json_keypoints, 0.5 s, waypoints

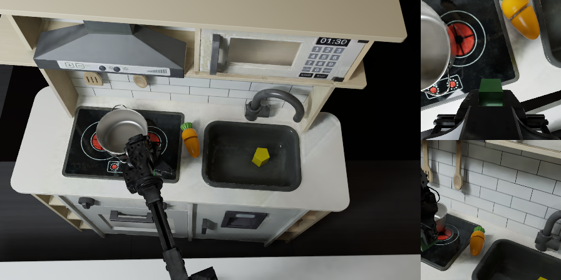R 295 88 74, 17 -7 -98, -35 -94 1, 25. Camera 0 0 843, 43 -5 -90, 0 -100 5
{"arm": {"points": [274.5, 96.7, 191.6, 302.7, 109.4, 73.5, 287.0, 66.8, 73.9]}}

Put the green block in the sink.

{"arm": {"points": [314.6, -64.2, 197.4, 339.6, -60.1, 79.6, 335.4, -79.7, 79.8]}}
